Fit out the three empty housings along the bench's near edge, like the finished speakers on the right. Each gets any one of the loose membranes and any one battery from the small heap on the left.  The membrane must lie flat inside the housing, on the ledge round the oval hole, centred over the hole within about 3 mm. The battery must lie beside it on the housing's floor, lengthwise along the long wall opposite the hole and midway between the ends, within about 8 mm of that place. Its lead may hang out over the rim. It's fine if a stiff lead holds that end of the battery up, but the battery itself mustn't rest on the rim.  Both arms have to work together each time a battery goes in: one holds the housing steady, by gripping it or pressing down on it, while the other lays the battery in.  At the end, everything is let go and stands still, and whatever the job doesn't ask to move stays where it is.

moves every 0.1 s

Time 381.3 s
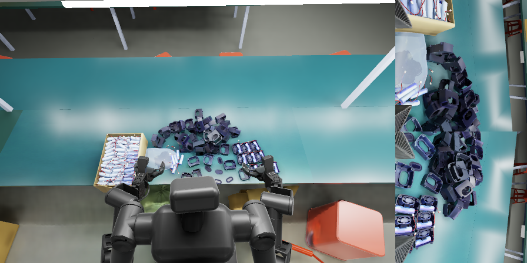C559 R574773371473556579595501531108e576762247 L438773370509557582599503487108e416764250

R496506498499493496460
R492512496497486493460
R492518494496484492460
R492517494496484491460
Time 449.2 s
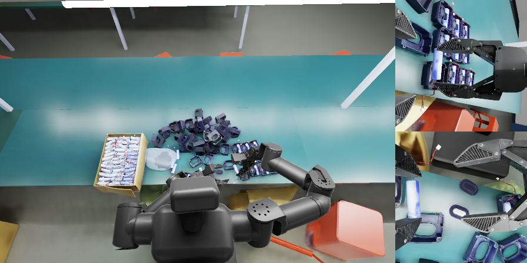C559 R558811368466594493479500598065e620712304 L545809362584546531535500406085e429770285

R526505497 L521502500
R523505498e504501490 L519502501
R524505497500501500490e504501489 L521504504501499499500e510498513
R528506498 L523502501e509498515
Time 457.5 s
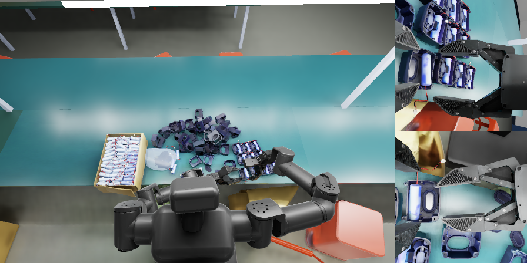C559 R575817367470595495475497597075e622712299 L564818365583546531536499407058e438763308

R488487503506489497460 L474472499501501498532
R486491501505490497466 L471476501501500499524
R491494501503494498484 L483481500501500499509
R490496500503493498494 L483483500
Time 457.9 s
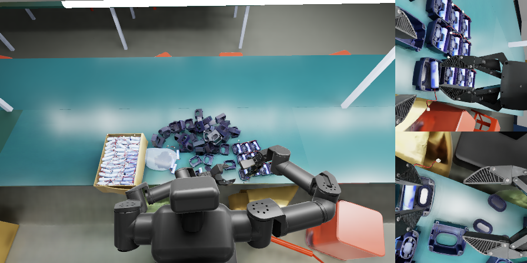C559 R571814367475597498463493593039e622711299 L553813364583547531535499406086e426762307

R487497501505491497500 L475484499
R482496500505489498500 L468486500500500499500
R488497500503493499500 L482486500
R487498500503493498500 L482486500
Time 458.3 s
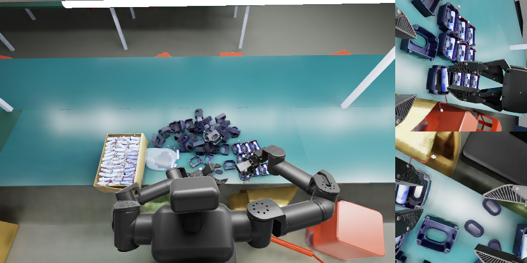C559 R566813368479598501452489587038e622711300 L541811364582548531536499407086e415759306

R484498500504490497500 L475485497501501499500
R479497499504489498500 L468487499
R486498500503493499500 L483486499
R486498499503493498500 L482489499
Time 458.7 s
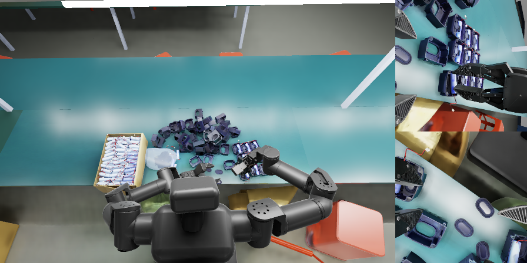C559 R560812368482598503442487580038e621713302 L529810363582549531535500406086e405756303

R484498500504491497500 L475489497500501498500
R478497500505489497500 L467492498
R486498500503493498500 L482490499
R485498499503493499500 L482491498501501499500
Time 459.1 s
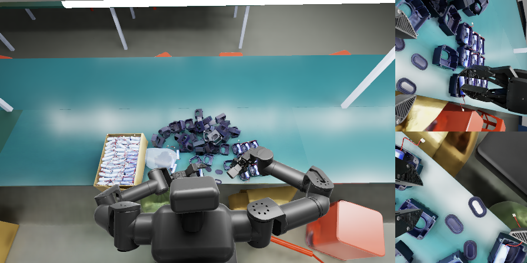C559 R554811369485599507432485572038e619714305 L517810362581550530535500406086e396751299

R484498501504491497500 L475489497500501499500
R479498499504489497500 L468492499
R485498499503492499500e496508503 L482491499
R485498499503492499500e496509503 L482494498501501499500
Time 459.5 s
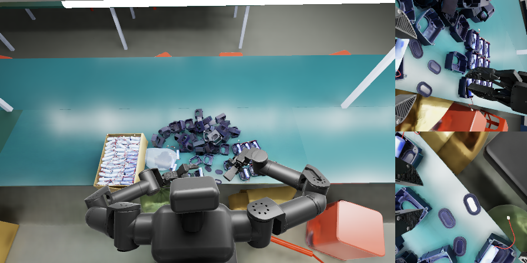C559 R548811369488599510423484562038e617716308 L506810361581551530535499406086e389746296

R481498500504490497500 L476495497
R476498499504489497500 L469498498501500500500e484489484
R472498500506486497500 L473504499e490493485
R469498500507484496500 L479506500
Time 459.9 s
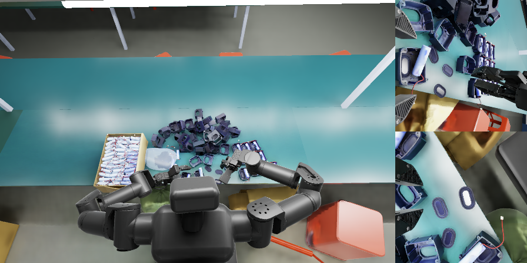C559 R539810370492598516413485547038e614720312 L493812360580552529534500406086e383742291

R468498499507483496500 L490504501
R470499500507483496500 L499497501
R472499500507483495500 L506492501
R470499500507483495500 L506492502
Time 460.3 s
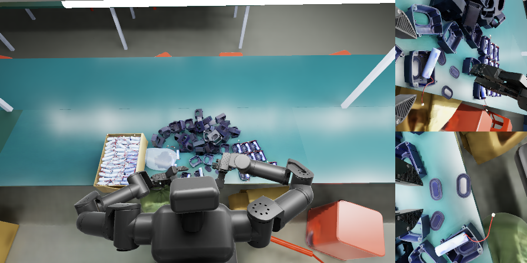C559 R527810370494597525403488522038e608723318 L490814360580552529535499406086e382742290

R469500500507483495500 L506492502
R470500501507484495500 L506492502
R472500501507484495500e481510513 L505494501
R473500501507483495500e482509511 L503495501
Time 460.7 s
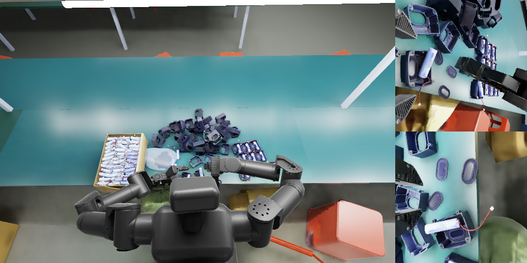C559 R516810371495594534400495498038e600726324 L491813360581551530535500406086e383742290

R483501499504491498500 L502497501
R486501499503492498500 L501498501
R486503499504490497500
R485502500504491497500
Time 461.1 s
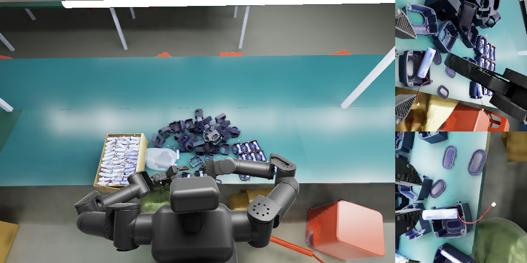C559 R509810371493592539401500484037e596728327 L492812360581551530534500406086e383742290

R488503500502496499500
R490503500
R493503500
R494504499
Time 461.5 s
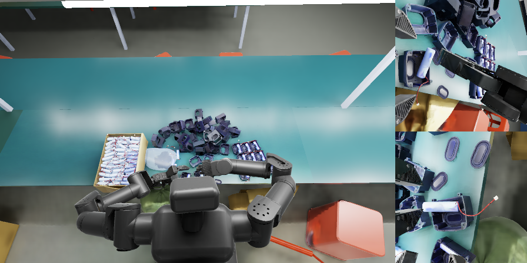C559 R506811372493592540402500482037e592729329 L492812360581551530534500406086e383742290

R494504499
R494504498
R495504498
R496503499
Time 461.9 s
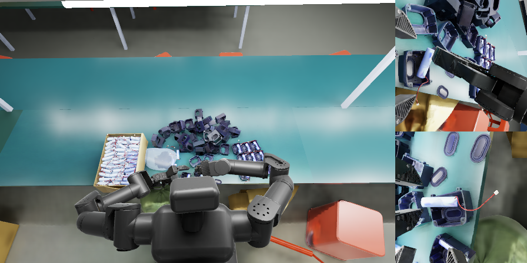C559 R503812372493592540402500482037e591730330 L492812360581551530534500406086e383742290

R498502499
hold
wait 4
R500508499500498500500
R500515498501497500500
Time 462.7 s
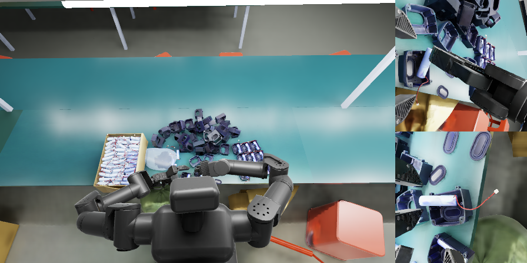C559 R503814372492591540402500481037e590731330 L492812360581551530534500406086e383742290

R500512497
R500510497
R499510500
R500508499
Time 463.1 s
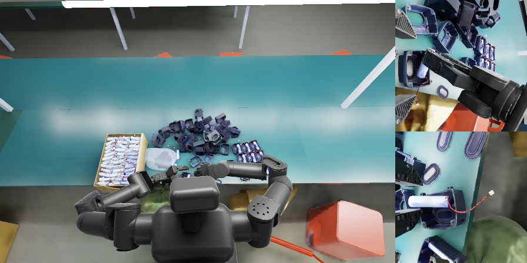C559 R503818371492591540402501480037e590732329 L492812360581551530534500406086e383742290

R499504499
R499503500
R499503499500500500472
R499501499500500500472
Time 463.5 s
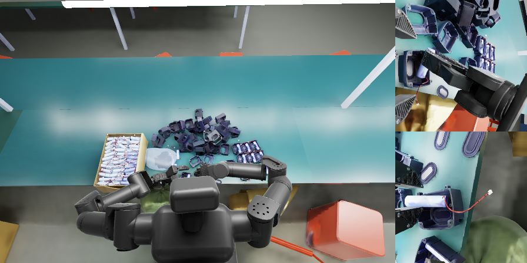C559 R503820371492591540402501480024e589733329 L492812360581551530534500406086e383742290

R499500499500500500479
R500500500500500500492
R500500500500500500492
R499500500500500500492
R499497500
R500494500
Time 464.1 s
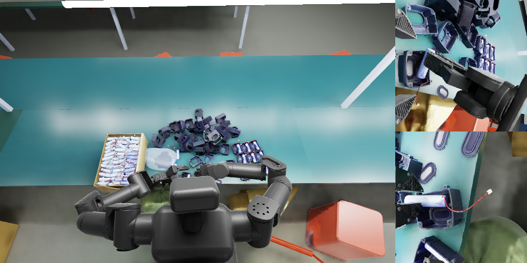C559 R503819370492591540402501480018e589733329 L492812360581551530534500406086e383742290

R500494499494498499490
R501495500489496497490
R500494505488495496490
R499494504488495496490
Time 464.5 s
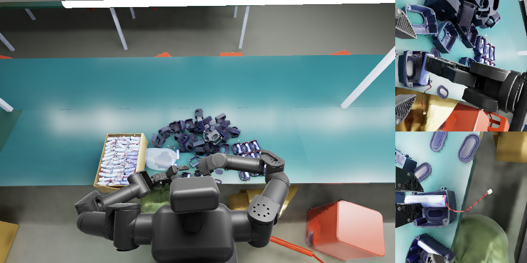C559 R503819368495597523404501473018e585729334 L492812360581551530534500406086e383742290

R499495504488496496490
R499496504488496496490
R500496503488496496490
R501497502487496496490
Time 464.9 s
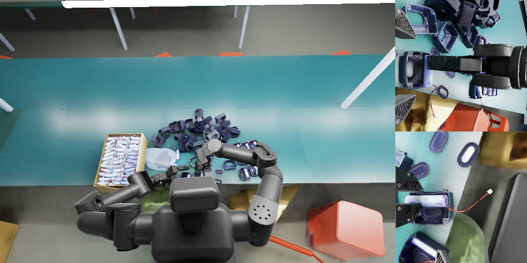C559 R503818367499600503406500467018e577725340 L492812360581551530534500406086e383742290

R500498503493497497490
R500498505
hold
hold
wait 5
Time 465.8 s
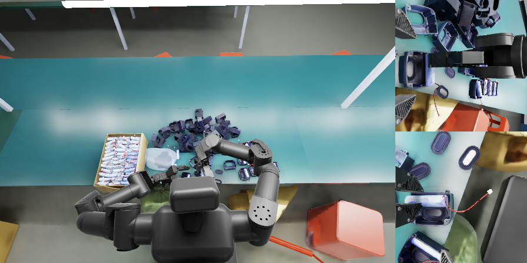C559 R503817368501600500406501465018e573723342 L492812360581551530534500406086e383742290

R501501501 L509506502500500500474
R501501501500501500490 L516511504500501500474
L514511503499501500480
R501501500 L510510503499500500493
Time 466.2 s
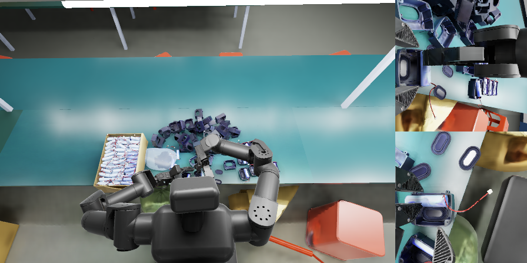C559 R504818368501600500406501466018e573723342 L497815362582550529534500406062e387746292

L510510503
L510509501
L507508501
L503506501
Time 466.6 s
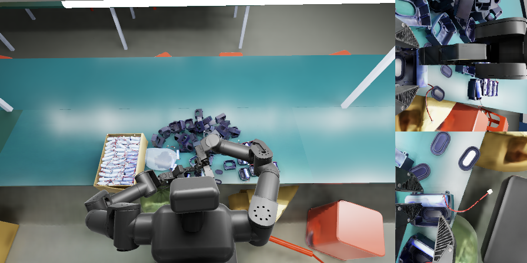C559 R504818368501600500406501466018e573724342 L500817363582550529534499406061e390748293

R501501500 L501506500
R501501500500501500490 L500508500
L500508499
L500509498
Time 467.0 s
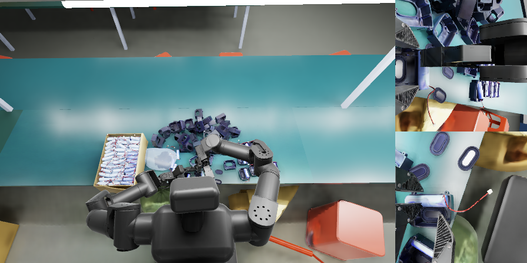C559 R504818368501600500406501467018e573724341 L500819364582550529534500406061e390749293

L500509498
L500508497
L500506497
L500505496
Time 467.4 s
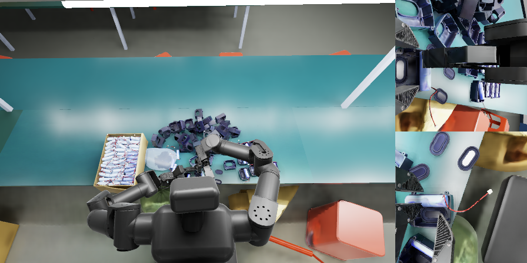C559 R504818368501600500406501467018e573724341 L501820364582550529534500406061e391750294

L500505496
L500504496
L500504497
L500504497
L500504497
L499504498
L499504498
L499503498
L499503498
L499503498
L499503498
L499503498
L499503498
L499503498
R500502500 L499503498
R500503500 L499503498
R500504500 L499503498
R500504500 L499503498
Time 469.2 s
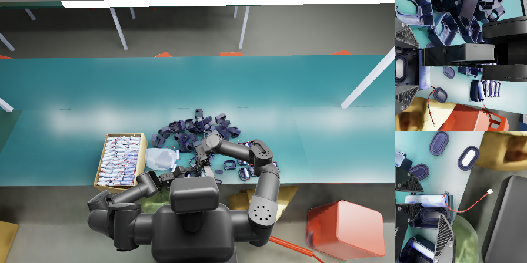C559 R504819368501600500406501467018e573724341 L501820363582550529534500406061e391750293

R499504499 L499503498
R499504499 L499503498
R499503499 L499503498
R500503500 L499503498
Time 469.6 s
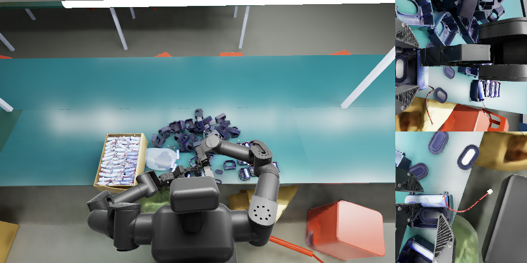C559 R504820368501600500406501467018e573725341 L501820363582550529534500406061e391750293

R500502500500500500516 L499503498
R500501499500500500516 L499503498
R500501499500500500513 L499503498
R500501499500500499505 L499503498
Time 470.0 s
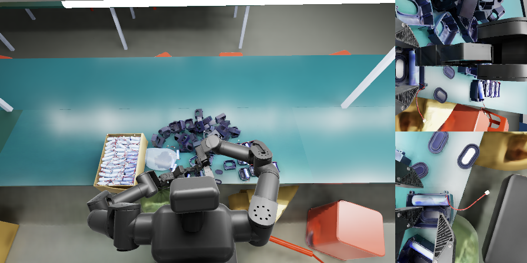C559 R504820368501600500406501467031e573725341 L501820363582550529534500406061e391750293

L499503498
L499503498
L499503498
L499503498
L499503498
L499503498
L499503498
L499503498
L499503498
L499503498
L499503498
L499503498
L499503498
L499503498
L499503498
L499503498
R503486500 L493491496
R506472500 L488478494
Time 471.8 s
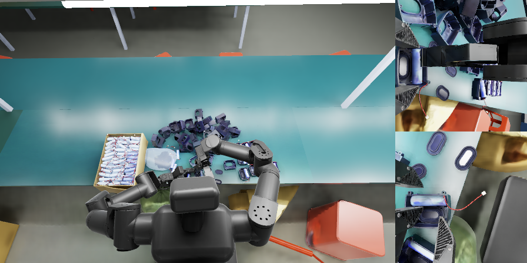C559 R505817367502600499406502467032e574723341 L499819361581551528534498406061e389747292

R514461501501500501538 L477465494501500500525
R522458499501500501538 L470458493502500499525
R520470500501500501529 L469468493502500499519
R512482501501500501512 L478476495502500499507
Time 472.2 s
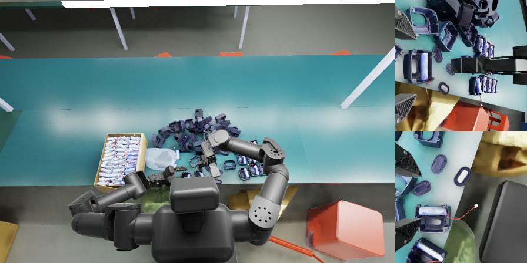C559 R512804366501600499405501467067e583718340 L487808357581551528534499406085e378737288

R508489499 L484481496
R507491500 L488483498
R505493500 L492486499
R502495500 L494487500
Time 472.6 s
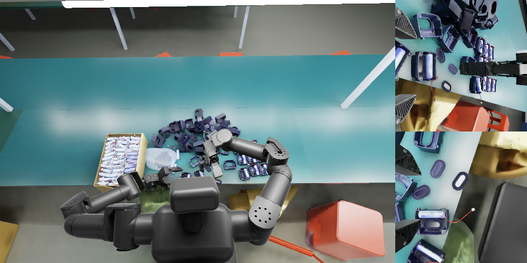C559 R514802366501600499405501467069e586716339 L482804355581552529534499406085e375731285

R501497501 L495488500
R501498501 L496489501
R500498501 L497490501
L497489502
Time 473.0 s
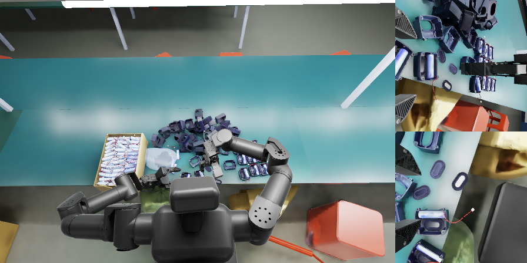C559 R514801366501600499405501467069e586716339 L479803354581552529534499406085e373728284

L497489501
L497489501
L499491502
L501492503
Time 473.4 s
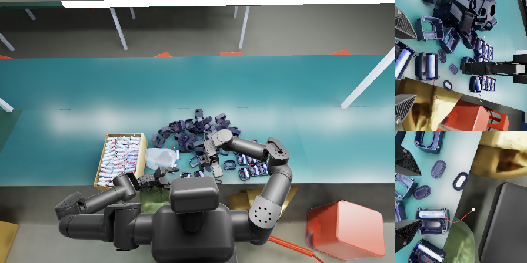C559 R514801366501600500405501467069e586716339 L478802354581552529534499406085e372726284

L502493503
L502493503
L502493503
L502493503
L502495503
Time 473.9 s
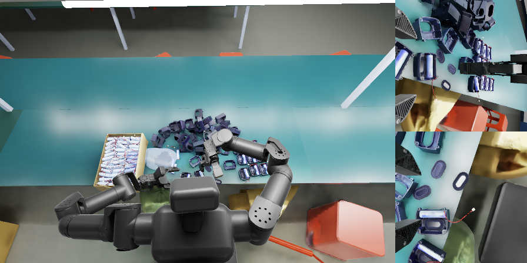C559 R514801366501600500405501467069e586716339 L478801354581551529534500406085e372726284

L501497502
L501497502
L501498501
hold
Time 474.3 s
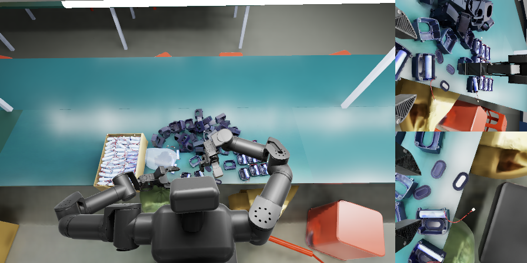C559 R514801366501600500405501467069e586716339 L478800354581551529534500406085e372726284

hold
hold
hold
hold
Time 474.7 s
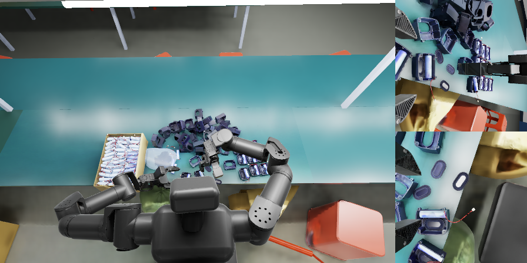C559 R514801366501600500405501467069e586716339 L478800354581550529534500406085e372726284

hold
hold
hold
hold
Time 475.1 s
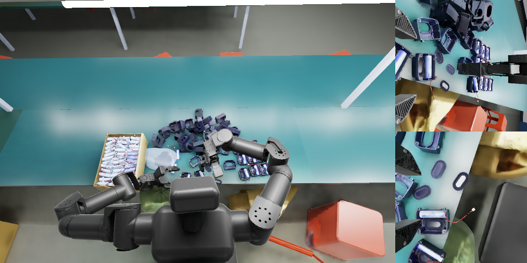C559 R514801366501600500405501467069e586716339 L478800354581550529534500406085e372726284

hold
hold
hold
hold
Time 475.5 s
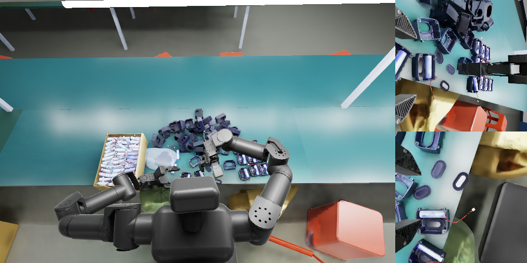C559 R514801366501600500405501467069e586716339 L478800354581550529534500406085e372726284

done
